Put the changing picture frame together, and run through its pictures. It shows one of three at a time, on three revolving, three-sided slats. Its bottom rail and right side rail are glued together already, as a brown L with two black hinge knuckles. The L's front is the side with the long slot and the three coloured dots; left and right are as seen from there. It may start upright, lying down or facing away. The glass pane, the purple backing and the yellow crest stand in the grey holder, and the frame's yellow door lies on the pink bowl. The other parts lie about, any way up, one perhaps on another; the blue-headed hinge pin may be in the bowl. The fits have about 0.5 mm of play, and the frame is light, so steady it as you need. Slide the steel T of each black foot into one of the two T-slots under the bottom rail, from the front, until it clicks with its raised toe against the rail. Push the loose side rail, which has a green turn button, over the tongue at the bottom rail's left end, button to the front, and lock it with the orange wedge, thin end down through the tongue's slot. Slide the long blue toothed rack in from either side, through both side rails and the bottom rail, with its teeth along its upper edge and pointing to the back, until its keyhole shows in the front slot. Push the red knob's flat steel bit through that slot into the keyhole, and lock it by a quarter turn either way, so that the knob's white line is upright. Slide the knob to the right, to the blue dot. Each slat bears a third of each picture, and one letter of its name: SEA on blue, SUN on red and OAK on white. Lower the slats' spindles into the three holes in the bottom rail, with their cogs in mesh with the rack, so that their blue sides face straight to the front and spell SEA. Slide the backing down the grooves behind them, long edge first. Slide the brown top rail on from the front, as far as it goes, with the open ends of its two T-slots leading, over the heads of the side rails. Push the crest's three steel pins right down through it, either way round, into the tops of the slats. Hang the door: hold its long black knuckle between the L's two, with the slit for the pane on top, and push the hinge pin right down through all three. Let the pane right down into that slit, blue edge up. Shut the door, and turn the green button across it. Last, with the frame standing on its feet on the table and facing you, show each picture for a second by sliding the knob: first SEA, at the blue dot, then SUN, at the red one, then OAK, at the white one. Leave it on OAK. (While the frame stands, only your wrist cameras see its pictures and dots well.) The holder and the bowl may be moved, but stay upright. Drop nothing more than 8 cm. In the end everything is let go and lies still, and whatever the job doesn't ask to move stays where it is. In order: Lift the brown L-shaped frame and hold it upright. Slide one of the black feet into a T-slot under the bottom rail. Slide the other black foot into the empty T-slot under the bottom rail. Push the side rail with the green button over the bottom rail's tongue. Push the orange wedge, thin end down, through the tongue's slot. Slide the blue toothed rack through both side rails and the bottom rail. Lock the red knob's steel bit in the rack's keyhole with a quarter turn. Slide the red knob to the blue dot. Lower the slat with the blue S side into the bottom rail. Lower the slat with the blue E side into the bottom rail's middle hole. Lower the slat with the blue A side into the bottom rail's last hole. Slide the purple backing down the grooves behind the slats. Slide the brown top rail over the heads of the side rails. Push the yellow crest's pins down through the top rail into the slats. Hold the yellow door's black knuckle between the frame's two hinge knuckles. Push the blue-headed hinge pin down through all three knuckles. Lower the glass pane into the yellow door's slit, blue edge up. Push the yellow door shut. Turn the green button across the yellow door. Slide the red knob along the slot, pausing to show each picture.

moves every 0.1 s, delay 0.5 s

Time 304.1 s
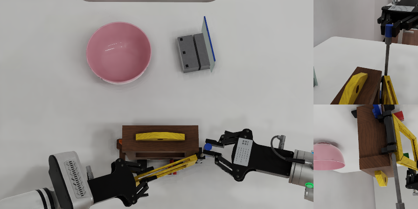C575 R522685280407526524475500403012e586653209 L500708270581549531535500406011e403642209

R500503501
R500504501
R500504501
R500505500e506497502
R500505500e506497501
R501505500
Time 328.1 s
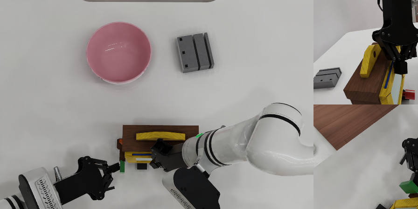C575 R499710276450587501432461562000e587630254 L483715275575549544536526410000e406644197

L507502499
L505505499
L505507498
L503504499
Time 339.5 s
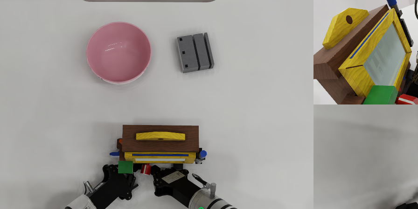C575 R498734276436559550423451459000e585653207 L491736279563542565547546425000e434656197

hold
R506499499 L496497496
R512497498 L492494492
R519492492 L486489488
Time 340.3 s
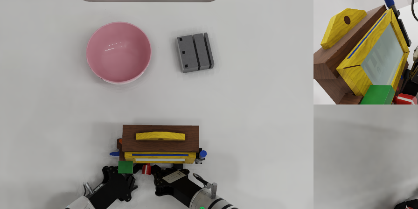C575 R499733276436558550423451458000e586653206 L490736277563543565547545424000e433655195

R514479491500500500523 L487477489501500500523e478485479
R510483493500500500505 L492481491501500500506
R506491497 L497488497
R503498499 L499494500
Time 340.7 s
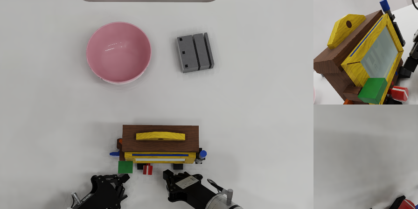C575 R505728272436558550423451459003e593649203 L485732272563543565547545424003e429653188

L500497502
L499497502
L499497501
L500497501
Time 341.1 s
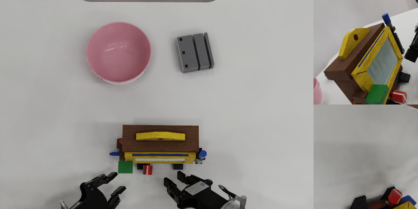C575 R509721269435558549424451458030e598646198 L481725268563543565547546424029e423648182

L500498501
hold
hold
hold
hold
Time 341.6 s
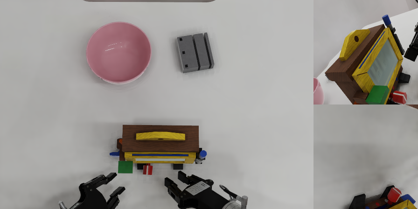C575 R509720269435558549424451458030e598645198 L481725268563543565547546425029e423648181

hold
hold
hold
hold
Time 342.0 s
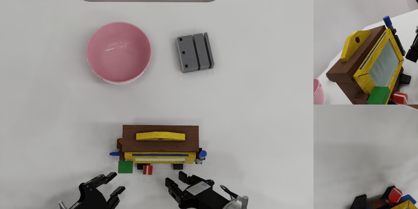C575 R510721269436558549423451459030e598645198 L481724268563543565547546425029e423648181

hold
hold
hold
hold
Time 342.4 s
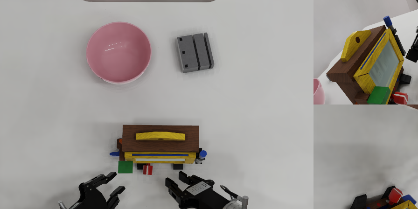C575 R510721269436558549423451459030e598645198 L481724268563542565547546425029e423648181

hold
hold
hold
hold
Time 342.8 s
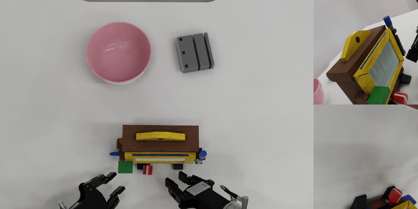C575 R510721269436558549423451459030e598645198 L481724268563542565547546425029e423648181

done
